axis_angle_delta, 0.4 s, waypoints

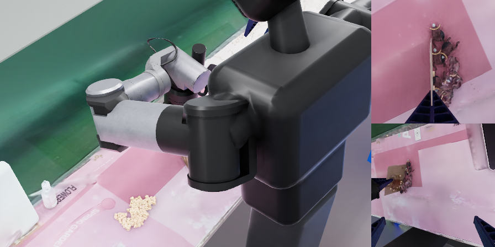R 333 -342 252, 20 57 -80, 0 -81 -58, 103. L 327 -21 72, 16 -7 -98, -36 -93 1, 1. Camera -409 705 1162, 49 -51 -71, -72 -70 0

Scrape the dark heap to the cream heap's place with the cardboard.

right position: 0.0 0.0 0.0; rotation: 0.76 0.39 0.52 0.1; gripper: 10.3
left position: 0.3 0.2 1.9; rotation: 0.63 -0.74 0.24 0.4; gripper: 0.0
